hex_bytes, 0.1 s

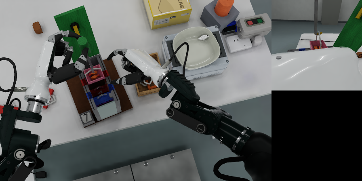R -69 920 338, -97 16 -18, -19 -3 98, 63, tips -27 113 162, -28 192 176, -33 125 126, -53 131 115, -72 137 105. L -117 704 323, 89 -13 43, -44 -6 90, 20, tips 29 121 194, 31 178 204, 39 130 153, 60 135 147, 81 139 140. Camera 1118, 0 96 29, 100 0 0

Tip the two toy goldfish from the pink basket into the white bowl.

800800800800800800472800800800800800800800800800800800800800800800800800800800800800FFF800800800800800800800800800800800800800800800
